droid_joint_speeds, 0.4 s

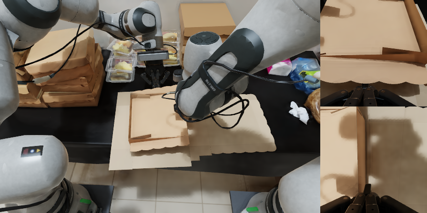R joints 17 1 19 -158 0 159 30, 314 -77 85, 0 1 -100, 10 -99 -1, 0. L joints 14 58 -43 -88 16 98 142, 474 59 52, -64 -8 -76, -9 100 -3, 0. Camera -101 -5 724, 59 5 -81, 5 -100 -3

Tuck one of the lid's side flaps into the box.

[0.00, 0.00, 0.00, 0.00, 0.00, 0.00, 0.00, 1.00, 0.01, -0.04, -0.01, -0.01, -0.03, -0.03, 0.00, 1.00]
